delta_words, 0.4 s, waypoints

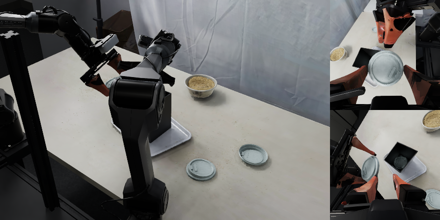R -79 592 976, -35 80 48, 92 38 5, 42. L -154 604 1009, 63 74 -24, -44 9 -89, 90. Camera 834, 0 57 82, 100 1 0

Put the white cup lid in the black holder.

R left 8 up 19 near 19 tipnear 2 cw 15 tipleft 14 open 1 L right 2 up 8 near 2 tipright 1 close 3
